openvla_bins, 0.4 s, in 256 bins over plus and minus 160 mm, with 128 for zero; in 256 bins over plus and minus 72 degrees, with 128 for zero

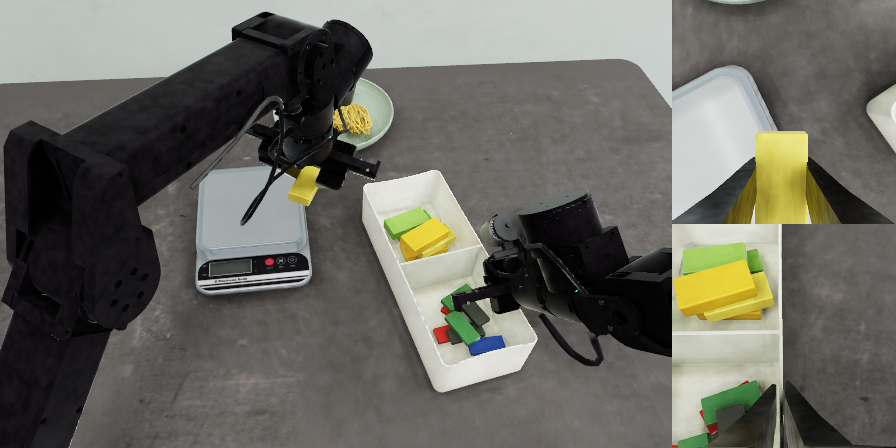R 190 60 674, -19 -1 98, 96 -21 18, 5. L -35 -59 730, -2 36 93, 93 34 -11, 28. Camera 609, 0 -65 -76

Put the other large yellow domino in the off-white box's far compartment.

128 128 128 128 128 128 0 177 130 121 132 161 174 0
